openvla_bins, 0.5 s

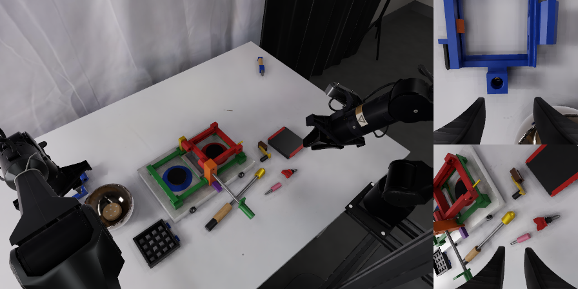R 226 -5 663, -50 34 80, 86 28 42, 19. L -365 123 681, -7 50 86, 78 -52 36, 46. Camera 697, 0 -61 -79

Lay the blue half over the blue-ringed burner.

128 128 128 128 128 127 47 124 137 134 126 126 128 116
